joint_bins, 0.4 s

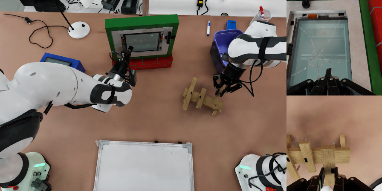R joints 33 4 -18 -140 21 120 23, 347 -372 125, -41 17 -90, -36 -93 -1, 23. L joints -71 34 23 -124 146 115 -87, 559 68 185, 93 -36 1, 2 0 -100, 0. Camera 0 2 927, 38 0 -93, 1 -100 1

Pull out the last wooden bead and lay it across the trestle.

125 147 128 139 140 115 115 0 128 128 128 128 128 128 128 0
